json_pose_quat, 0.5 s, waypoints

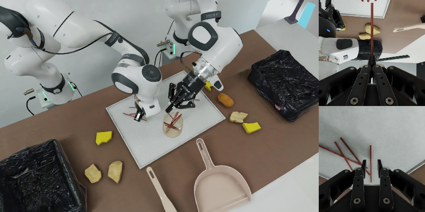R 419 -82 45, -13 -13 -98, 68 -73 0, 27. L 555 -12 253, 13 -78 -61, 99 17 -1, 2. Camera 906 -237 961, -46 24 -85, 46 89 0
{"right": {"position": [0.419, -0.082, 0.045], "rotation": [0.035, 0.927, 0.364, -0.084], "gripper": 0.027}, "left": {"position": [0.555, -0.012, 0.253], "rotation": [0.335, 0.576, 0.687, -0.290], "gripper": 0.002}}

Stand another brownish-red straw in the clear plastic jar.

{"right": {"position": [0.420, -0.075, 0.024], "rotation": [0.028, 0.927, 0.364, -0.084]}, "left": {"position": [0.552, 0.007, 0.176], "rotation": [0.335, 0.583, 0.683, -0.286], "gripper": 0.000}}
